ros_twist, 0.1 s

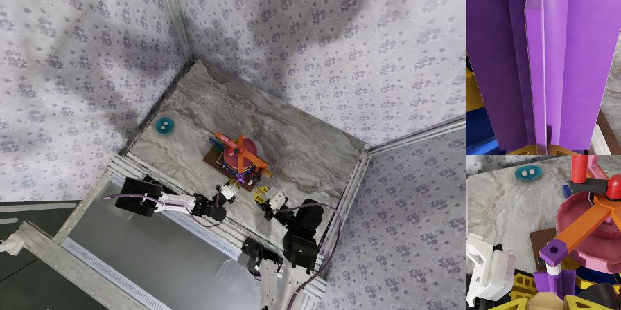R 224 -120 287, 22 90 -39, 96 -27 -8, 15. L 232 -29 105, 94 -24 -25, -25 -97 0, 3. Camera 168 -44 942, 20 11 -97, 50 -87 0

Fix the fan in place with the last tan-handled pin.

right_twist: {linear: {x: 0.005, y: 0.026, z: 0.011}, angular: {x: -0.04, y: -0.12, z: 0.05}}
right_gripper: {position: 0.000}
left_twist: {linear: {x: 0.000, y: 0.000, z: 0.000}, angular: {x: 0.00, y: 0.00, z: 0.00}}
left_gripper: {position: 0.000}
